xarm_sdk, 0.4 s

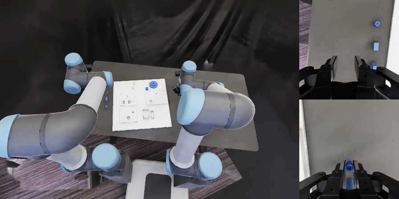R 480 -137 58, 0 0 -100, 17 -99 0, 12. L 399 447 143, 0 0 -100, 17 -99 0, 28. Camera -151 37 1080, 48 3 -87, 8 -100 1
right.set_servo_cartesian([479.8, -137.3, 58.4, 179.9, 0.0, 9.7])
right.set_gripper_position(117)
left.set_servo_cartesian([399.0, 447.4, 143.2, 180.0, -0.2, 9.7])
left.set_gripper_position(282)

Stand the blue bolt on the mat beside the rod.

right.set_servo_cartesian([478.7, -137.3, 43.2, 180.0, 0.2, 9.6])
right.set_gripper_position(3)
left.set_servo_cartesian([399.1, 447.4, 143.3, 180.1, -0.2, 9.7])
left.set_gripper_position(284)
